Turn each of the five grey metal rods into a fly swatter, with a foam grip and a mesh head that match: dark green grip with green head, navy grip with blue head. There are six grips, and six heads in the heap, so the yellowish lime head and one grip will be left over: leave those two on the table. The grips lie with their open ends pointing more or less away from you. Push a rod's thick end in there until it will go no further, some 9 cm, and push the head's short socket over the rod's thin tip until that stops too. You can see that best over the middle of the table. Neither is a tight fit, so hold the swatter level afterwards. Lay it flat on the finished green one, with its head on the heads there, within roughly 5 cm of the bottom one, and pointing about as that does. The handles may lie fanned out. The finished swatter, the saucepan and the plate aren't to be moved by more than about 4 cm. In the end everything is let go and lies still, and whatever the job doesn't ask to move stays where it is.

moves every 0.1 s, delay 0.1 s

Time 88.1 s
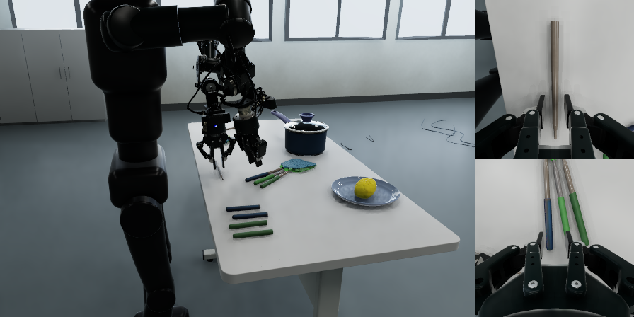C520 R519614534526595516444501583033e500504486 L485627559510599496402510484027e475516605

R494496464500509500500e497479488 L500505500
R497495466500508499500 L499504499
R493497465500509500500 L499503499
R493497465500509500500
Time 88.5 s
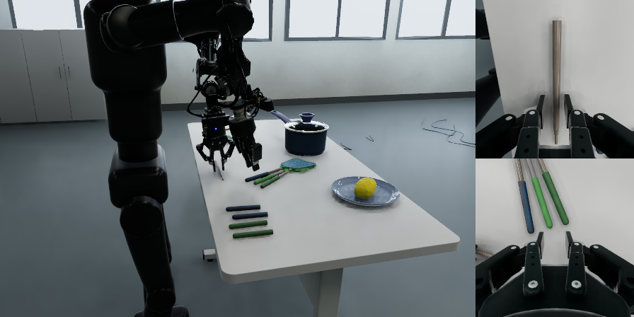C520 R515612519528595513456501590034e499497479 L485629559510599496402509483027e475518606

R493497465500509500500e496487486 L500501499e498507504
R494497464500509500500e495486488 L500501499e498508504
R495497466500508499500 L499502500
R494497466500509500500 L501501500500500500473
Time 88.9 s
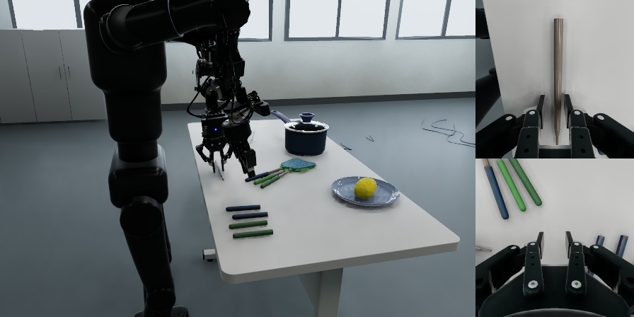C520 R512612506529595510466501594034e497494473 L485629559510599496402509483027e475520606

R492498465500509500500 L501500500500500500473
R493497466500509500500 L500500500500500500485
R493503470500508500500e496497489 L500500500500500500492
R496508476500506500500e499501495 L500500500500500500492
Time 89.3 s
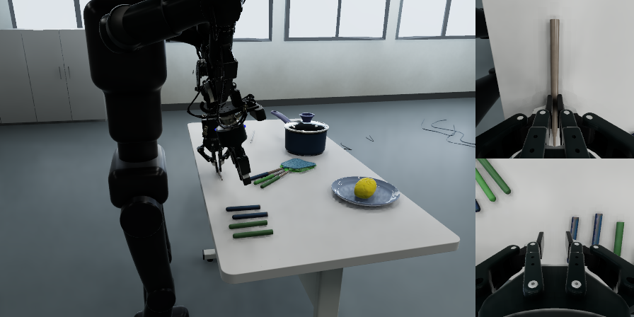C520 R509612491530595506479500598034e495493464 L485629559510599496402509483009e475520606

R496509481500505500500 L501500500500500500492
R497507484500505500500
R497505488500503500500
R499506494
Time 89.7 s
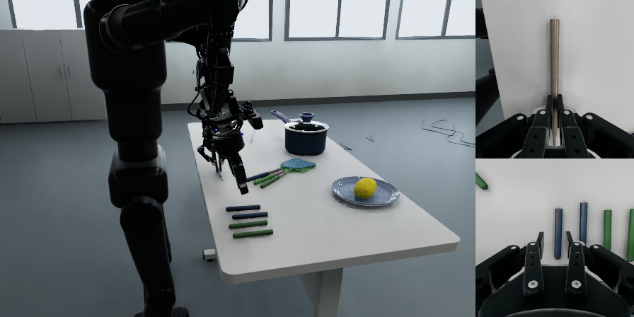C520 R507615484530595504484501599034e494494462 L485629559510599496402509483009e475520607

R500508497
R500508498
R500508499
R500508500
